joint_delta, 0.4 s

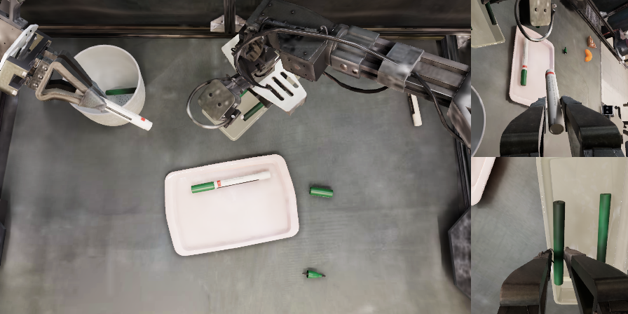R joints -34 36 -16 1 75 -75, 271 -63 44, -8 -9 -99, 74 66 -11, 8. L joints 67 -6 33 116 -74 -124, 198 171 211, -31 -82 -49, -66 -18 73, 13. Camera -3 -5 703, 25 -1 -97, 1 -100 1

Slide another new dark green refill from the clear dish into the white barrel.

R555345695494398655492 L420580582282468604487
